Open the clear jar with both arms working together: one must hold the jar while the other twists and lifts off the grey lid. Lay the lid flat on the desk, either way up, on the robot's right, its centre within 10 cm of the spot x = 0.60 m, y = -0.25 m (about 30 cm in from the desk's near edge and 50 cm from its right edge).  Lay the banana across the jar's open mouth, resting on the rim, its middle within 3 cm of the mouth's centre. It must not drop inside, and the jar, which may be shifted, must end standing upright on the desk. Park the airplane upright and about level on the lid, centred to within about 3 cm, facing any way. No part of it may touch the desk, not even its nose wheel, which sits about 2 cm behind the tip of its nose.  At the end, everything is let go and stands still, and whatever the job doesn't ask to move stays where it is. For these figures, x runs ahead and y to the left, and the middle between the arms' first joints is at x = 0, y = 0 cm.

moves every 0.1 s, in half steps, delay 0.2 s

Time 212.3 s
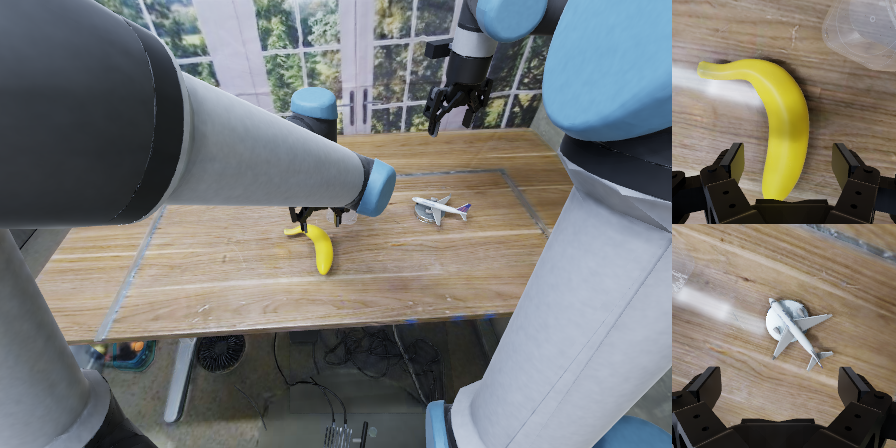C546 R558591407499600499591501542085 L487633376500600500597500526065

R500496500
hold
hold
hold
hold
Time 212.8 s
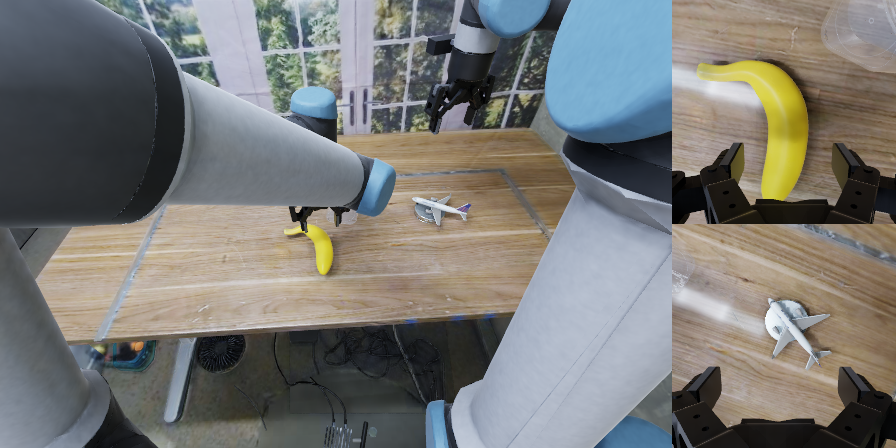C546 R559589407500600500591500542085 L487633376500600500597500526065

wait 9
L501508502500498500500
L503518505500494500500
L503540505
L503560505
L502574503
L502584503
L501576502
L501564502
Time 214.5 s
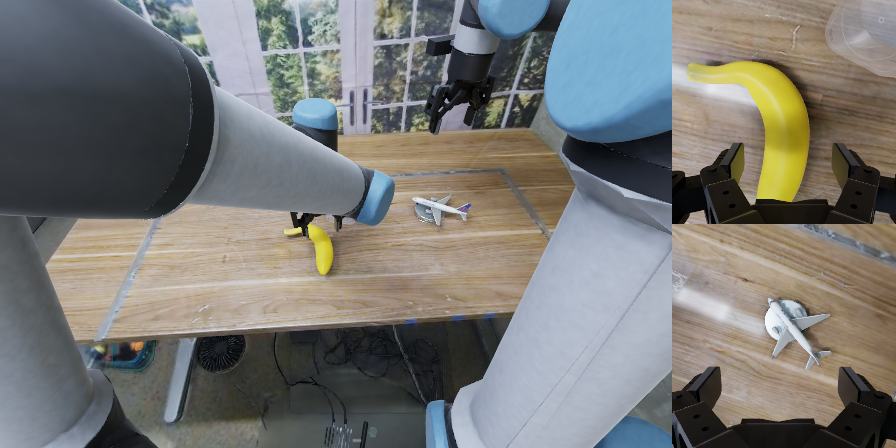C546 R559590407500600500591500542085 L488639376500600500596500528065

L500546500
L500530500
L500518500
L500510500
L500506500
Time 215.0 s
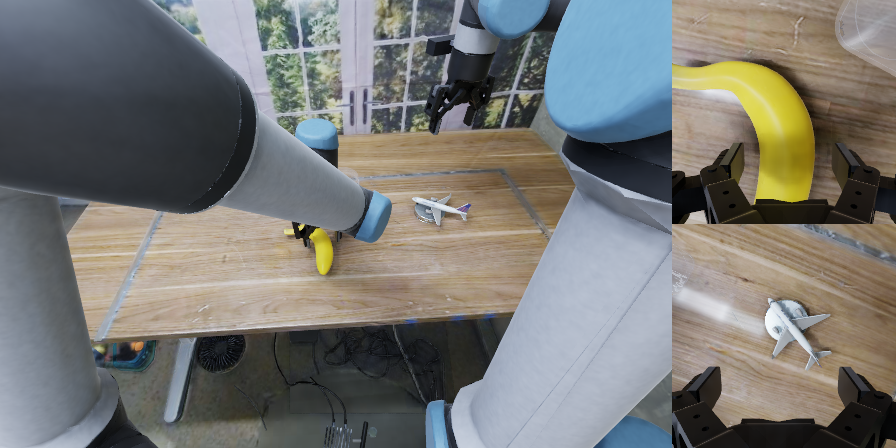C546 R559590407500600500591500542085 L488647377500600500596500528065

hold
hold
hold
hold
hold
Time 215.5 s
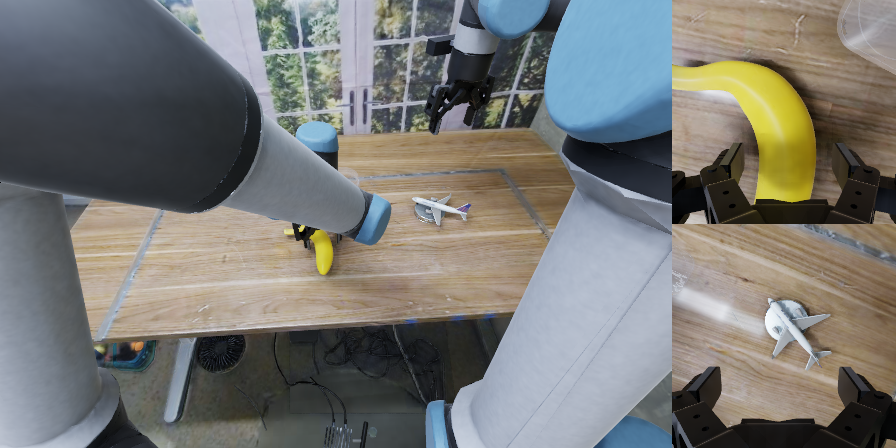C546 R559590407500600500591500542085 L488649377500600500596500528065

L500498500500500500460
L500498500500500500460
L500498500500500500460
hold
L500498500500500500467
L501498502500500500480
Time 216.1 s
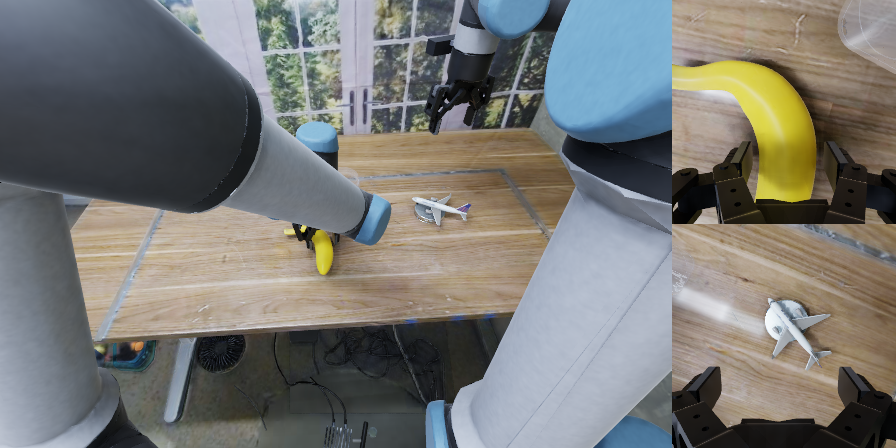C546 R559590407500600500591500542085 L488649376500600500596500528047

L500486500500500500482
L500474500500500500483
L501432502500500500483
L501394502
L502356503
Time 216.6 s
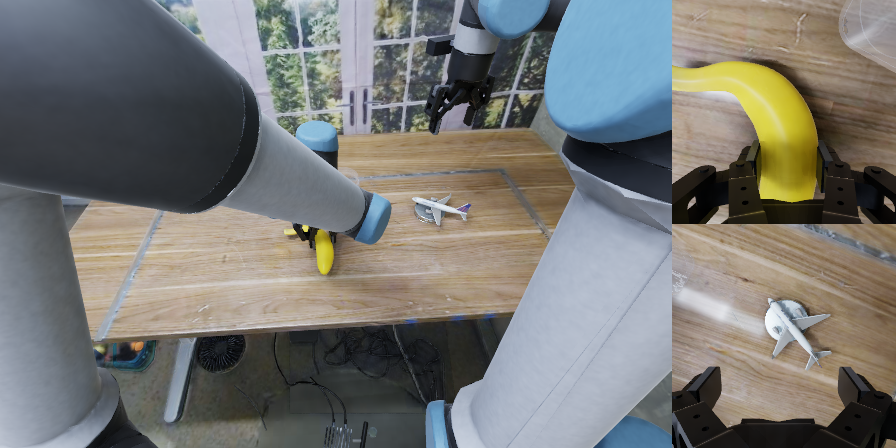C546 R559590407500600500591500542085 L488648376499600500596501528037

L502328503
L512324521
L520326537
L542354577
L560380614
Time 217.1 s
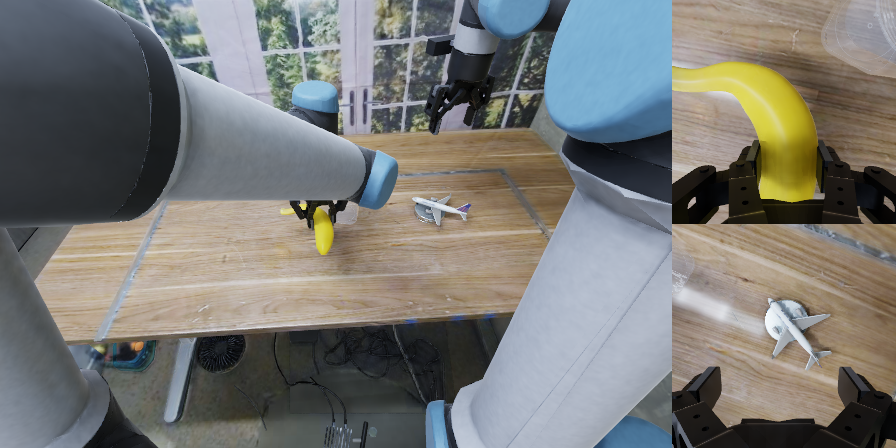C546 R559590407500600500591500542085 L488628377499600500596501528037

L576410645
L584432666
L580470655
L571504640
L550528601
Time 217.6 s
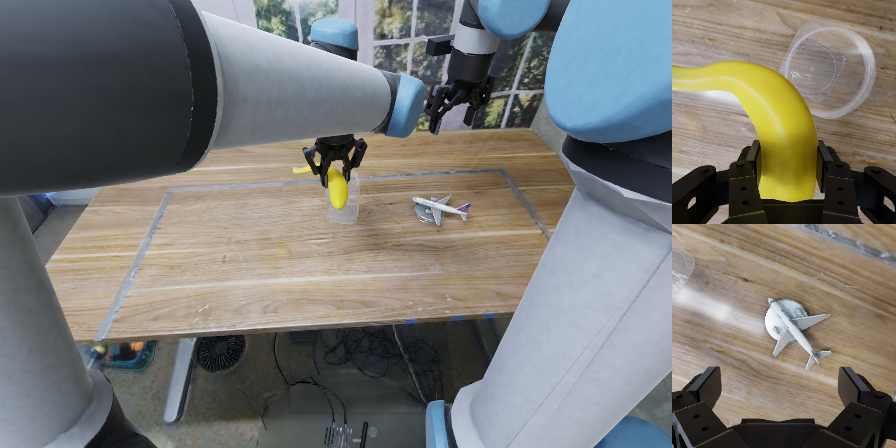C546 R559590407500600500591500542085 L497611394499600500596501528037

L532544567
L517540539
L508530521
L503518512
L501510509
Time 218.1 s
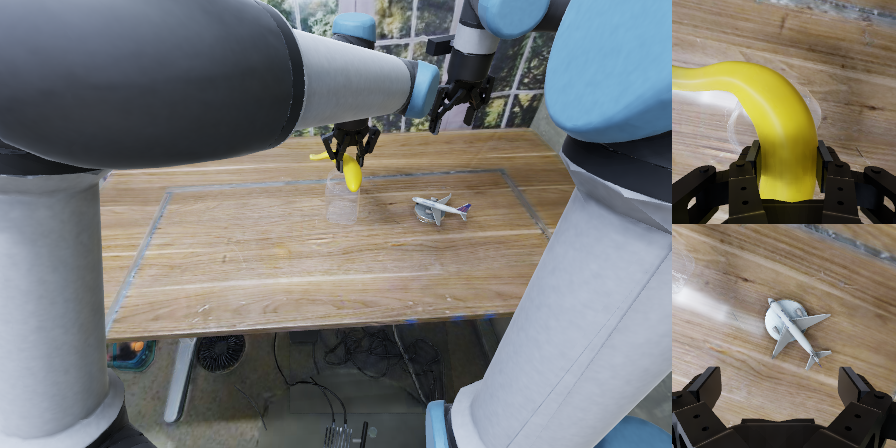C546 R559590407500600500591500542085 L505614408499600500596501528037

L500504507
L500502504
L500500504
hold
hold
